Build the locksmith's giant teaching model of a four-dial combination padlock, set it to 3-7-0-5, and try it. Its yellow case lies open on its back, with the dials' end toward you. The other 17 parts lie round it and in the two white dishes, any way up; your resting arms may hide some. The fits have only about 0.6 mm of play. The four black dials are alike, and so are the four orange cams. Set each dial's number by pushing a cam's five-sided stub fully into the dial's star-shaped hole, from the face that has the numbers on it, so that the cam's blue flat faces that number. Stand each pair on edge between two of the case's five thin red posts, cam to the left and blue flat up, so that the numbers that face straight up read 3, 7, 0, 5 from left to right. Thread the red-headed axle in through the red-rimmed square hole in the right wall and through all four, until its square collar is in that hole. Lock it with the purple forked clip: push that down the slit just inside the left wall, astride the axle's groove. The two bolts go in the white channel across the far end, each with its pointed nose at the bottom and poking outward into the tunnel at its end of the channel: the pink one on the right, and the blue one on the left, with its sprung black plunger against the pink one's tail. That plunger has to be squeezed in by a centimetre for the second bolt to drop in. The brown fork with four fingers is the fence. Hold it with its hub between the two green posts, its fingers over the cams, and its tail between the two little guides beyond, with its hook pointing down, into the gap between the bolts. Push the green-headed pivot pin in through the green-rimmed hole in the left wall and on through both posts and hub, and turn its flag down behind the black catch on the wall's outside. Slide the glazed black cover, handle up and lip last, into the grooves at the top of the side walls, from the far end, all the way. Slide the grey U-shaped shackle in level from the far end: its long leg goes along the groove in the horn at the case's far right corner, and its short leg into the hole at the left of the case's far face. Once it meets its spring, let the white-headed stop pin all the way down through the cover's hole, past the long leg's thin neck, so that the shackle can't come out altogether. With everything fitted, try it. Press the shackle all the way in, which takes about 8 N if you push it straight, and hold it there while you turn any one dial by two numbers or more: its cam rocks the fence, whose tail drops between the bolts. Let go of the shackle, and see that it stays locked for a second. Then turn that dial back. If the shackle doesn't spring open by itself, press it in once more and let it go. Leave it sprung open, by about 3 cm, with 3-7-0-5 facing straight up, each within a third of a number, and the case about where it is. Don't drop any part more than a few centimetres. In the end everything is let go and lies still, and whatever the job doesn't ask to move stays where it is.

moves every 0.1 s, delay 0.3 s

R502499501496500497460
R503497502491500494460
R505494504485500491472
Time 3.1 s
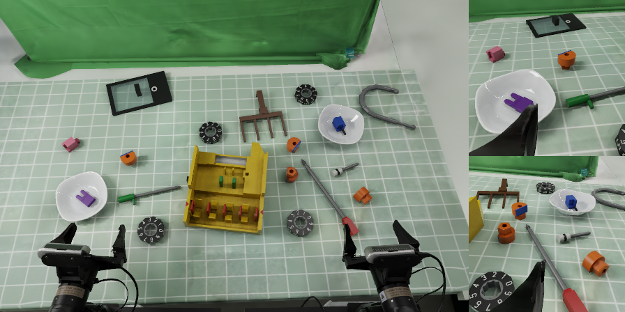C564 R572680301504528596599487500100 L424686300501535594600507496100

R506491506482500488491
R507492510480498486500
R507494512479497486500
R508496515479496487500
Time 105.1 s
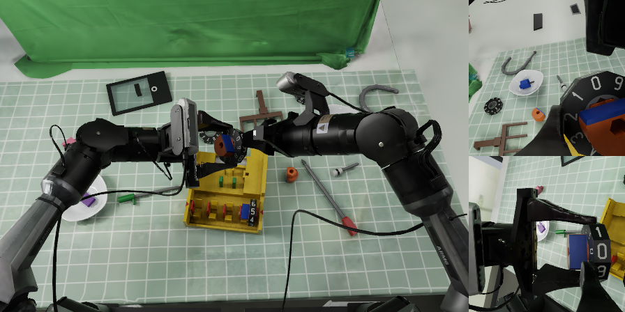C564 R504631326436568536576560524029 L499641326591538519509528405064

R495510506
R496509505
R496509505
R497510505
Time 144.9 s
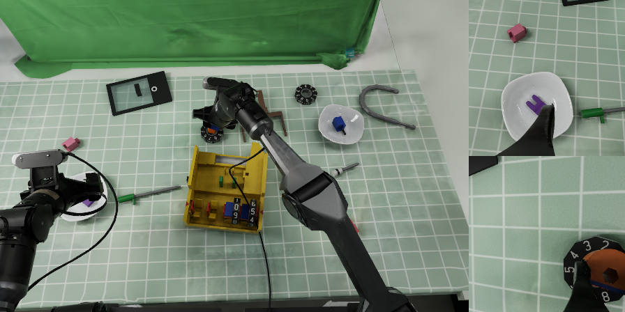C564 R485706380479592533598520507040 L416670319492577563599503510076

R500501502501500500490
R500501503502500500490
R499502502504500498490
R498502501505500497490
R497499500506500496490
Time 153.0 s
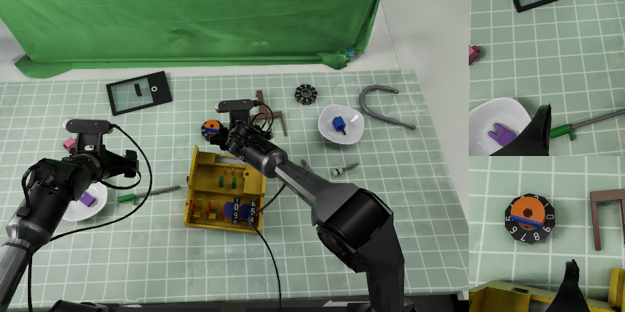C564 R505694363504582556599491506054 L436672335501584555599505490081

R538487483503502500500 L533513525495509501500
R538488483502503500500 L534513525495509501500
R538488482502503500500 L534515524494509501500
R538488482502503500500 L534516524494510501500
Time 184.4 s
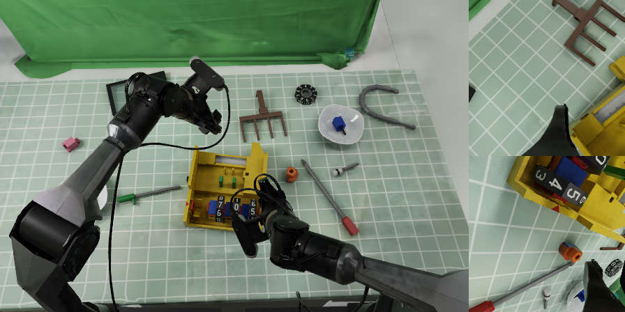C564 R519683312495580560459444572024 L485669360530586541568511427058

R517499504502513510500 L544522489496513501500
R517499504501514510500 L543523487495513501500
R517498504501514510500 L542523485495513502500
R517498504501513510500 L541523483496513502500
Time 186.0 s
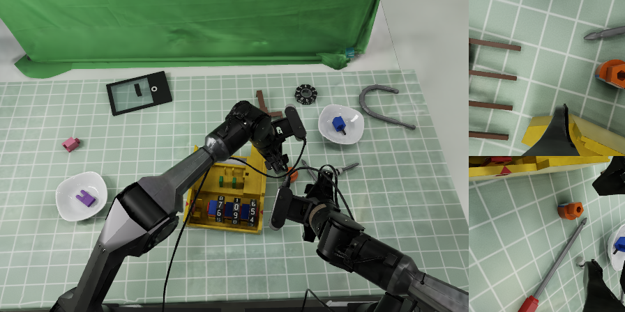C564 R538677317500575566524436573024 L528698346533593515524507403058

R524498503501520516500 L505502493498502500500
R524497503501520516500 L504499496
R523497503502520516500 L503499496
R523498503502520516500 L503500495
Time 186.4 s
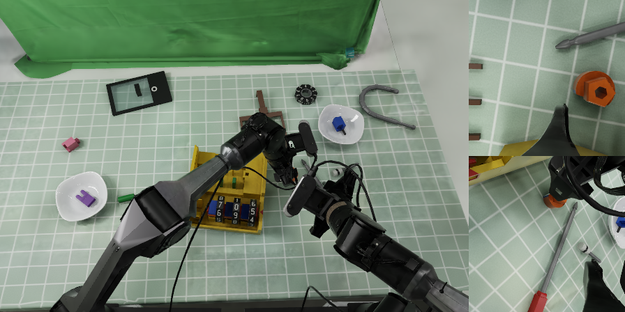C564 R547674318503574567549440563024 L532703342532594511517505402058

R523498503502520515500 L502501495
R523497503502519515500 L502501496
R523497503501519516500 L502501497
R523497504502519516500
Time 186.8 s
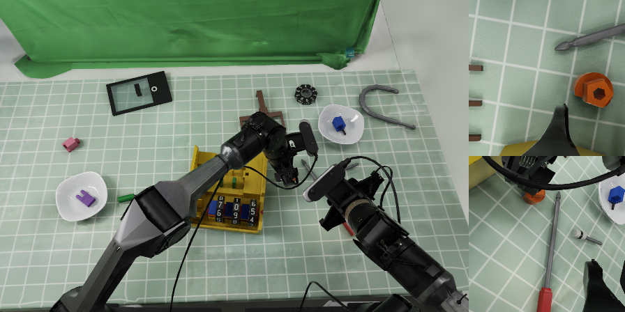C564 R556672319507573568571449548024 L533702342533594510517505402058

R523497504502519515500
R523496505502519515500
R523495505502519515500
R522493505503518514500
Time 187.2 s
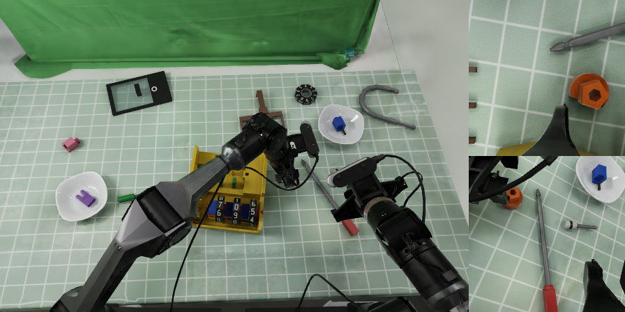C564 R564670320510574567588462529024 L533703341533594509517504401058

R514492506504512510500
R512493506504510509500
R512493506504510508500
R512493506504510507500
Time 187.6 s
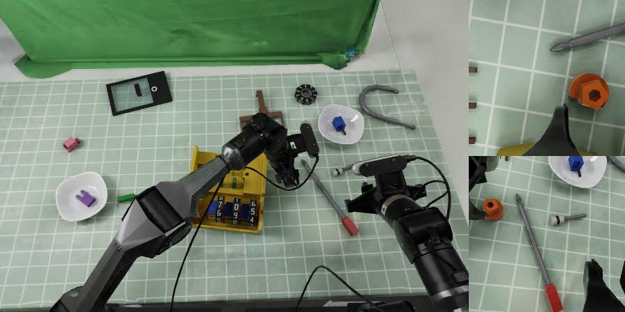C564 R572670320513575565596474511024 L533703341533594509517504401058

R510493506503509506500
R508494506503506504500
R508495506503506505500
R508497505502506505500
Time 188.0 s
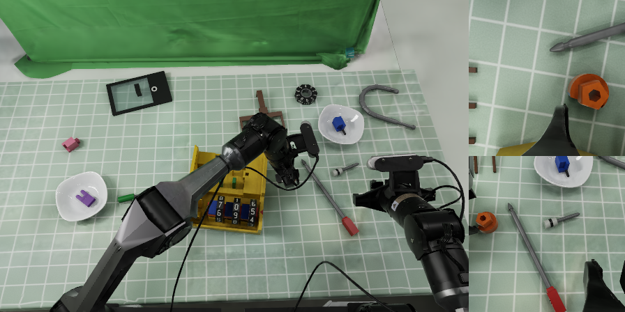C564 R576668321514575564598482500024 L533703341533594509517504401058

R509497505502507505500
R508497505502506504500
R506498505501504503500
R503499505
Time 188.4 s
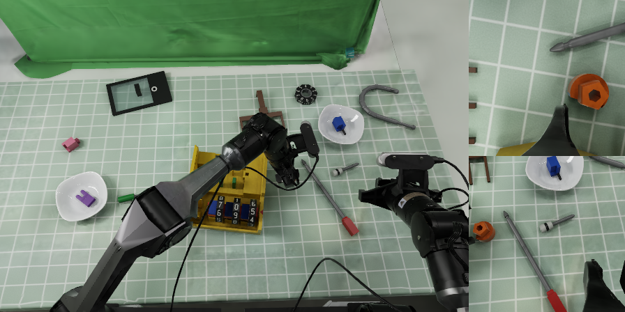C564 R578667321514575564599487494024 L533703341533594509517504401058

R502500504
R502501504
R502501504
R502500503
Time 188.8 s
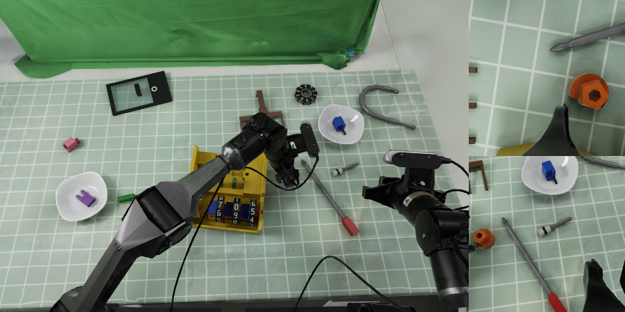C564 R579666321514575565599490490024 L533703341533594509517504401058

R501499503
R501499502
R500500502
hold
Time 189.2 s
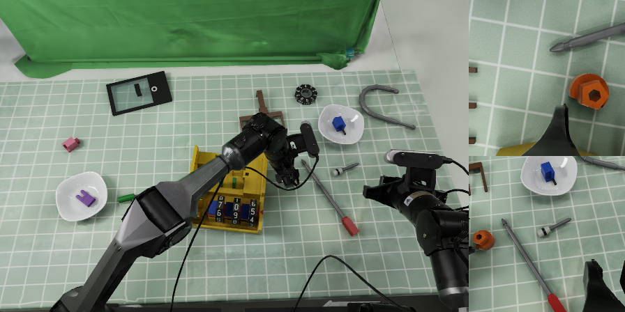C564 R580666321515574565599490489024 L533703341533594509517504401058

hold
hold
hold
L502506501
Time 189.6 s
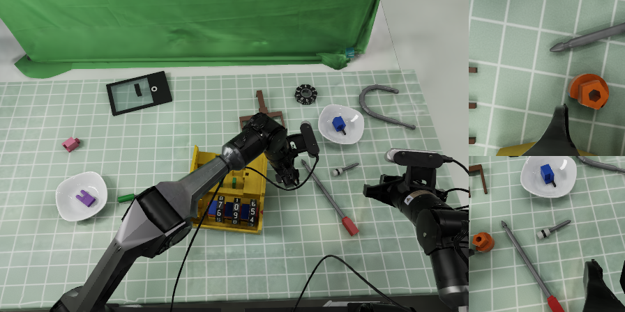C564 R580666322515574566599490489024 L533703341533594509517504401058

L505512502
L507517502
L508519502
L508517502500501499500
L506510503
L505508503
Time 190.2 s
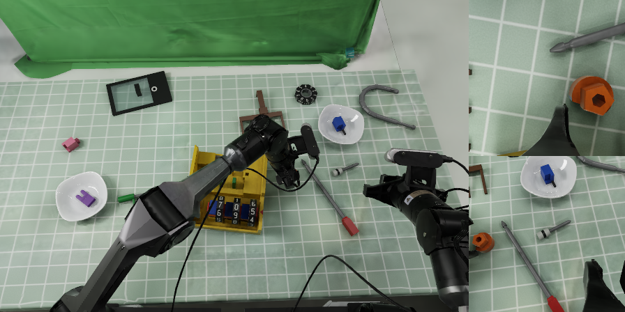C564 R580666322515574566599490489024 L534706341532594508517503401058

L505506503
L505507502
L505508502
L506509502
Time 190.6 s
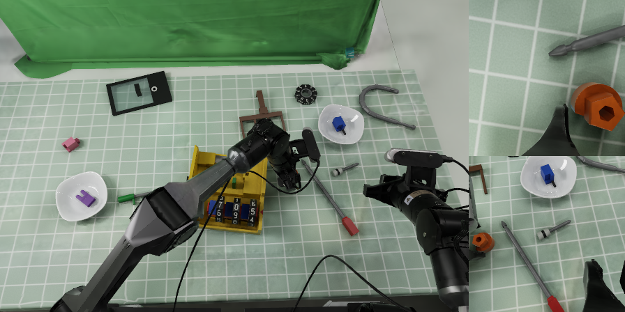C564 R580666322515574566599490489024 L535711341532594508516503401058

L506509502
L505506502
L503502501
L503500501
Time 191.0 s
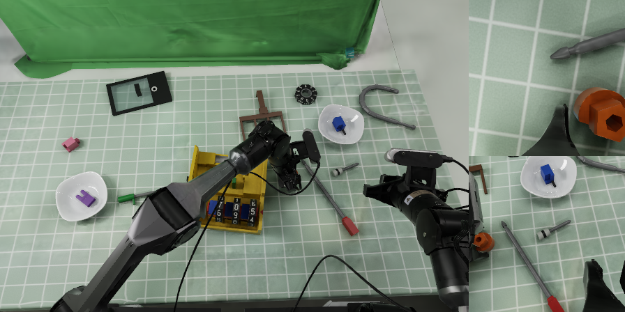C564 R580666322515574566599490489024 L536714342532594508516503401058

L502499501
L502499501
L502499501
L502500501500500500460
L501500500500500500460
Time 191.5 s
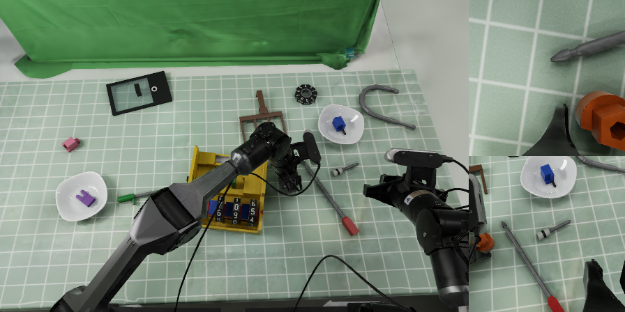C564 R580666322515574566599490489024 L537714342532594508516503401058

L500500499499500500460
L499501499499500501461
L499501499499500501461
L499501499499500501461
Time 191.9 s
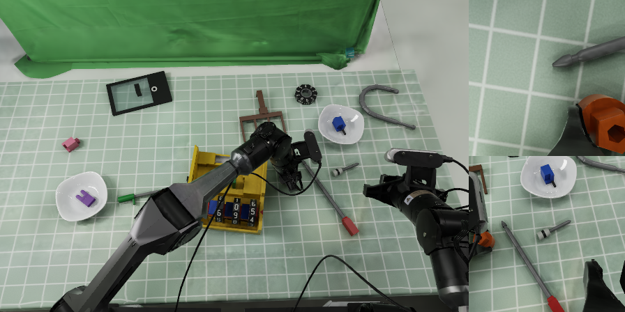C564 R580666322515574566599490489024 L538714342533594509516503401039

hold
hold
hold
hold
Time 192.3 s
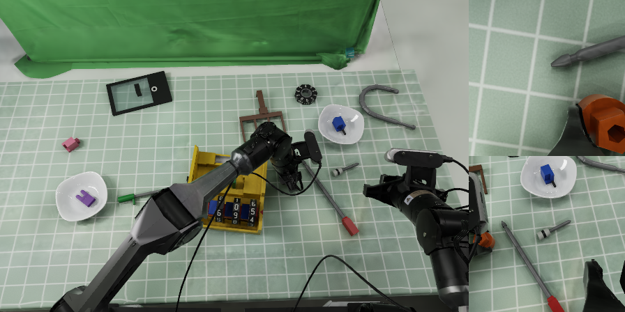C564 R580666322515574566599490489024 L538714342533594508516503401039

R497504499498502504520 L499492500501499499490
R493508497497505509520 L498483500502498498490
R488513495494508515511 L497474499500495494490
R484517493492509519500 L497466500500491490490
